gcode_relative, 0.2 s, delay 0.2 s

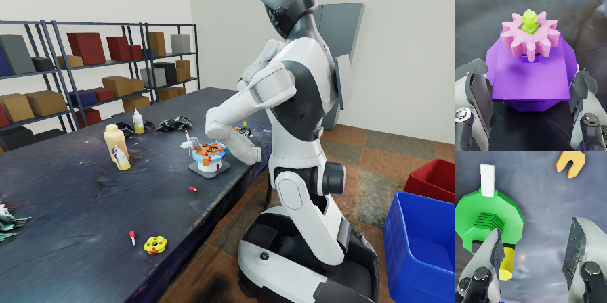R 487 -416 103, 14 1 -99, 17 -99 1, 52. L 299 -155 44, 54 -80 -25, -83 -56 0, 65. Camera -279 985 684, 46 -75 -47, -85 -53 0

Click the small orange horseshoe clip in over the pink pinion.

T1 G91 G1 X5.2 Y-6.7 Z-6.3 A0.0 B-0.9 C-4.4 S51.1
T2 G91 G1 X0.0 Y0.0 Z0.0 A0.0 B0.0 C0.0 S23.9
